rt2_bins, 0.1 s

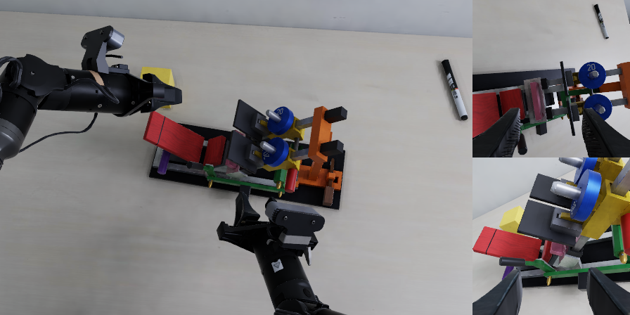R 269 -20 165, 85 33 -40, 11 -87 -49, 49. L 400 143 250, 37 -68 -64, -22 -73 65, 49. Camera -1 -14 951, 40 4 -91, 10 -99 0

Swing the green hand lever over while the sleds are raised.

0 128 116 128 120 122 130 127 126 136 133 132 123 129 127
